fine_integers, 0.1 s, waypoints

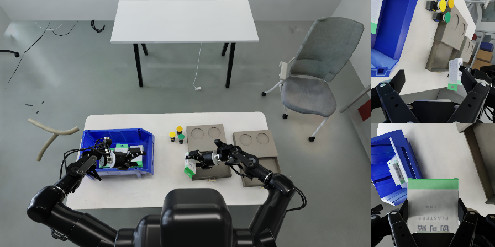R 389 -36 165, 11 75 -65, -32 -59 -74, 72. L 380 213 236, 27 -70 -66, 34 -57 75, 88. Camera 1 8 1275, 49 -2 -87, -1 -100 1
38928,-3631,16493,-22385,4252,461,7207,38046,21309,23625,22307,5442,1283,8755

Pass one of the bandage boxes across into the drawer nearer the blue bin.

40415,-5144,13993,-24335,3277,-495,6860,41080,25283,22625,24425,4325,2284,8776
